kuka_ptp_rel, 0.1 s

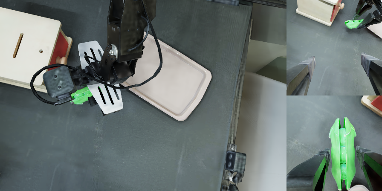R joints 7 7 31 -38 47 91, 42 -89 57, 43 23 -88, 53 -85 4, 32. L joints 14 -38 64 66 0 -80, 78 156 183, 21 -87 -45, -92 -33 21, 61. Camera -106 19 700, 4 -19 -98, -98 -19 0

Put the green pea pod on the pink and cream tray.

R: PTP_REL {A1 0.02, A2 -0.01, A3 -0.09, A4 0.03, A5 0.03, A6 -0.09}
R: GRIP(25.0)
